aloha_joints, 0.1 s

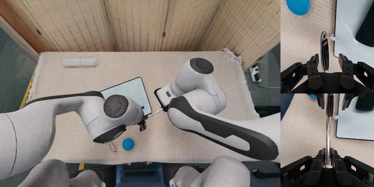R joints 58 -32 -52 -161 -19 136 -134, 337 -146 181, -7 19 -98, 91 42 2, 11. L joints -83 -19 49 -164 27 162 145, 299 -30 154, 12 -21 -97, 93 36 4, 44. Camera 130 -30 870, 38 0 -92, -4 -100 -1
[-1.456, -0.328, 0.855, -2.854, 0.468, 2.831, 2.535, 0.52, 1.017, -0.567, -0.907, -2.807, -0.335, 2.373, -2.343, 0.13]

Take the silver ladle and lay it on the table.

[-1.412, -0.394, 0.806, -2.857, 0.500, 2.764, 2.504, 0.56, 1.018, -0.565, -0.910, -2.807, -0.334, 2.381, -2.342, 0.00]
